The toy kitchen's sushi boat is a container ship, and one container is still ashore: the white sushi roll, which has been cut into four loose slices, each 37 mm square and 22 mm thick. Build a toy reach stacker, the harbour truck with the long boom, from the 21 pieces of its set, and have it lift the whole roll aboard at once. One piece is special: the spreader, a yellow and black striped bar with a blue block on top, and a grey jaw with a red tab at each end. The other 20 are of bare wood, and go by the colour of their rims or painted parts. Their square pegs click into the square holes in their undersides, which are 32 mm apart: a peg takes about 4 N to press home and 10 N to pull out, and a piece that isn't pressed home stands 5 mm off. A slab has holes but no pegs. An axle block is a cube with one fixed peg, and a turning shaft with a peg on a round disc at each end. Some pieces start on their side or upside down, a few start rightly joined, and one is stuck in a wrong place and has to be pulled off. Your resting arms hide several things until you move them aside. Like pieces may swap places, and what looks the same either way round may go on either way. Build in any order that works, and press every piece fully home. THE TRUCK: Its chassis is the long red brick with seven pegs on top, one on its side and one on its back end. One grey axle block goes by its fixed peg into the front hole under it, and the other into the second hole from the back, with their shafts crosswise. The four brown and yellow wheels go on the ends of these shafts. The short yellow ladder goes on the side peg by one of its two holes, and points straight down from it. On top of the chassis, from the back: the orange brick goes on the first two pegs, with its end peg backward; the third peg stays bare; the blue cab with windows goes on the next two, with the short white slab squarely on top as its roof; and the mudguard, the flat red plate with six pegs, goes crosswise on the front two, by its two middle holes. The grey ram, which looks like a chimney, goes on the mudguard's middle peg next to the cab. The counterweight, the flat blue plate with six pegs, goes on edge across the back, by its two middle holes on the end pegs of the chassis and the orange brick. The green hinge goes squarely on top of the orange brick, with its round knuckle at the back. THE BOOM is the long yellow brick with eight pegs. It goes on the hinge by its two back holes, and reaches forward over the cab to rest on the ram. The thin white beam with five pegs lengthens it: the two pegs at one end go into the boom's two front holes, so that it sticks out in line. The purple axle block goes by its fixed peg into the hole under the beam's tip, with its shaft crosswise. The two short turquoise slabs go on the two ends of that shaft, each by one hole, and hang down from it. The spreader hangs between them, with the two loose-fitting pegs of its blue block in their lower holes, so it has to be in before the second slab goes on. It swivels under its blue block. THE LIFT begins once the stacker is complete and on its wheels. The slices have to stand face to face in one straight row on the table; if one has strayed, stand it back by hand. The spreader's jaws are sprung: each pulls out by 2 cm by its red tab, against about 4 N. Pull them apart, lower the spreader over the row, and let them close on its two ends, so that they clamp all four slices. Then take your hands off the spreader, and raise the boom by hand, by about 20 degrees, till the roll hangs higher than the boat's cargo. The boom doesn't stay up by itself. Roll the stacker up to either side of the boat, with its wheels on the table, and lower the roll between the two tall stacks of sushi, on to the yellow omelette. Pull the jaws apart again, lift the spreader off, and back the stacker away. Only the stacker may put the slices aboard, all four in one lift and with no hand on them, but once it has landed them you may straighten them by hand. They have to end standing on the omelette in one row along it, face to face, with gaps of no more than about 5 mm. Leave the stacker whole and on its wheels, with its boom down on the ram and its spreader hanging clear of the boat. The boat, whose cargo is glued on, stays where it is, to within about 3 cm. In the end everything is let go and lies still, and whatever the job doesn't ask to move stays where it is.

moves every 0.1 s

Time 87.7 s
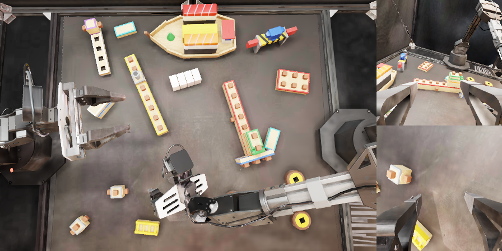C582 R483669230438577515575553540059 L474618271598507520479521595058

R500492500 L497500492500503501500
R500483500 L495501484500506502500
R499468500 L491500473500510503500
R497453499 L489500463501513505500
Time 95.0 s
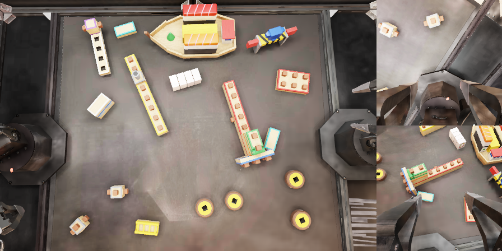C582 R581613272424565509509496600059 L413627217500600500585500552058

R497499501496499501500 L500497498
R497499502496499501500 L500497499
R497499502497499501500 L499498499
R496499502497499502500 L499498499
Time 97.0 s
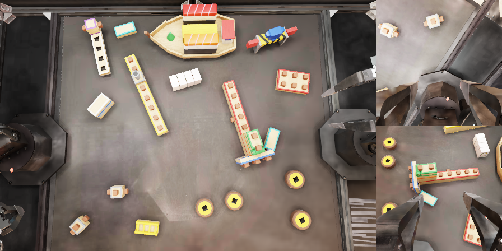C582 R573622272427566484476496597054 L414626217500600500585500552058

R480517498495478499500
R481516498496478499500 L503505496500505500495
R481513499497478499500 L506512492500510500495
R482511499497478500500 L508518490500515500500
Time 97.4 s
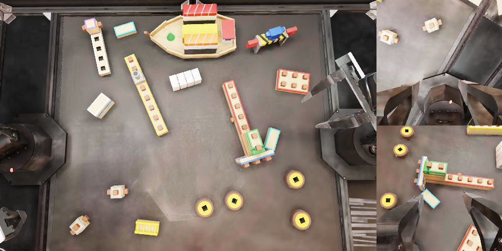C582 R568629272435568465451498587054 L415628215501600499590500544054

R482511499497478500500 L509522490500518500500
R483511498497478500500 L509523492501520501500
R483511498498478500500 L509521492501520501500
R483511498498478500500 L508520494501519501500
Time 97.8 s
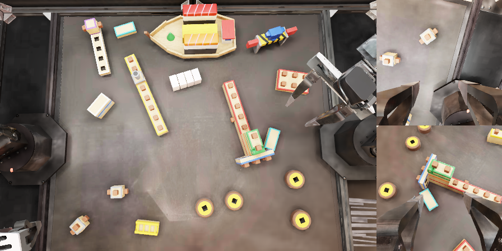C582 R563633272447568449430499571054 L418634211501600499598499518054

R484511498498478499500 L508520494501518500500
R484511497499478499500 L507520495501519500500
R484511498499478499500 L507519495501519501500
R484512497499477500500 L507518495500519501500
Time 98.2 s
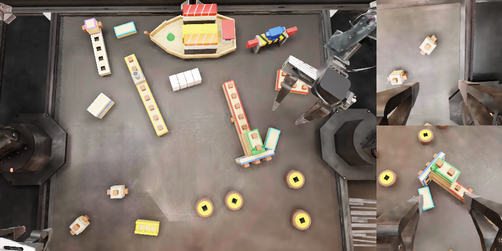C582 R559638272464570438414499550054 L421640208501600499600499491054

R484512498499477500500 L507519496501519501500
R484512497499477500500 L506519496501519501500
R484513497499478500500 L506519495501519501500
R484514497499478499500 L507520495500519501500
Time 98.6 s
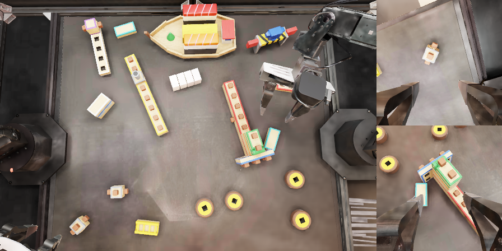C582 R555643272482571432403500525054 L424646205501600499593499464054

R484514497499477499500 L507521496501519501500
R484514496499477500500 L507522496501518501500
R484515496499477500500 L507522495501518501500
R483517497499477500500 L508527495500517501500
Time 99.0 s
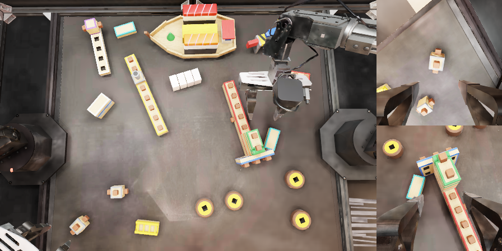C582 R550649272501571430400501499054 L427653202501600499581499441054

R482518497499478500500 L507530496500516501500
R487512496499485500500 L504522500501509501500
R490512496499488500500 L501518503501503501500
R491514497499489500500 L499517505
